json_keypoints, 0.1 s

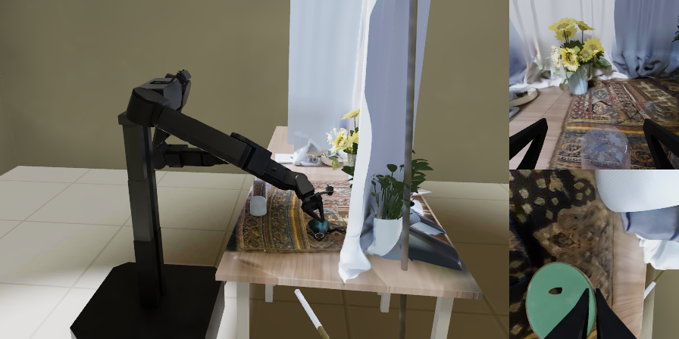R 656 -222 65, 51 -55 -66, 11 -72 68, 7. L 372 215 174, 100 4 9, 5 -100 -5, 99. Camera 558 -1765 825, -9 93 -34, 100 10 0
{"right": {"points": [594.7, -156.2, 144.6, 654.7, -212.2, 56.0, 657.7, -231.4, 74.1]}, "left": {"points": [252.6, 209.3, 163.9, 374.9, 155.3, 171.6, 369.1, 274.0, 177.2]}}

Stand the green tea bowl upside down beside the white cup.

{"right": {"points": [595.2, -157.2, 181.1, 657.3, -213.7, 94.8, 659.9, -228.1, 108.5]}, "left": {"points": [252.6, 209.3, 163.9, 374.9, 154.9, 171.5, 369.1, 274.4, 177.0]}}
